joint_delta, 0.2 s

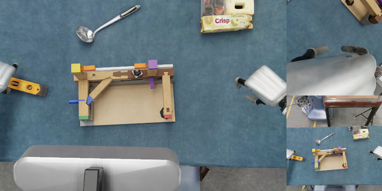R joints 48 -58 -35 -64 -97 86 30, 382 -353 213, -2 28 -96, 72 67 18, 31, tips 3 98 118, -9 125 147, -17 78 93, -35 75 87, -51 83 81. L joints -24 -76 -27 -64 92 21 18, 447 439 59, 0 -1 -100, 97 -25 0, 58, tips 1 82 131, 18 132 153, 18 81 75, 34 84 74, 51 87 68. Camera 226 -42 1136, 15 0 -99, 0 -100 0

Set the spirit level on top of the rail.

R500500500500500500500506t500500499i500499500m500500500r500500500l500500500 L502501499499497499506506t500501499i500500500m500500500r500500500l500500500
